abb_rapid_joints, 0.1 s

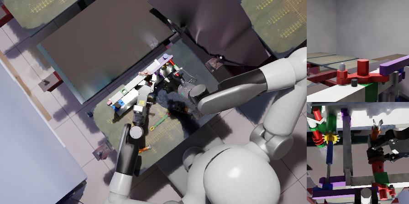R joints 138 39 -115 -116 0 -13 67, 422 -89 260, 53 7 -85, -1 100 8, 12. L joints -44 38 72 -96 -54 -10 4, 511 -40 132, 66 -76 2, -76 -65 3, 38. Camera 329 67 1302, 6 -5 -100, -63 -77 0
T_ROB_R: MoveAbsJ [138.4,39.3,-114.8,-116.0,0.2,-13.2,67.3], vmax, fine, tool0;
T_ROB_R: g_MoveTo 12.1;
T_ROB_L: MoveAbsJ [-44.1,38.5,71.9,-95.7,-54.4,-10.4,4.4], vmax, fine, tool0;
T_ROB_L: g_MoveTo 38.0;

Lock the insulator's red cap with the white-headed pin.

T_ROB_R: MoveAbsJ [140.5,35.3,-116.3,-118.6,3.2,-7.8,67.0], vmax, fine, tool0;
T_ROB_R: g_MoveTo 0.0;
T_ROB_L: MoveAbsJ [-44.1,38.5,71.9,-95.7,-54.5,-10.3,4.4], vmax, fine, tool0;
T_ROB_L: g_MoveTo 27.0;
